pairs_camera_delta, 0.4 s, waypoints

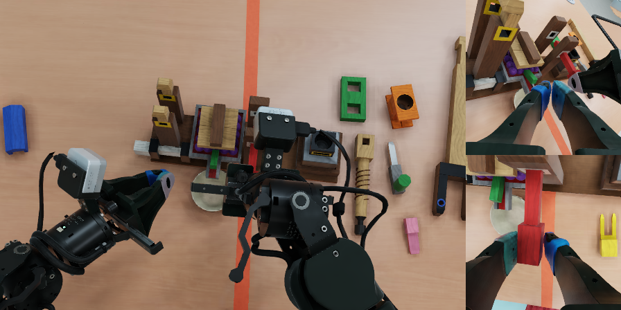R 22 39 833, -17 -8 98, 98 10 18, 18. L -83 30 791, 71 -53 46, 68 37 -64, 0. Camera 914, 0 -29 -96

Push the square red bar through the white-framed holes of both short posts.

R: position x=+0 y=+0 z=+0 rotation rx=+0.1 ry=+0.0 rz=+0.0 grip=-2 | L: position x=+7 y=-16 z=+12 rotation rx=-14.3 ry=+0.7 rz=-9.1
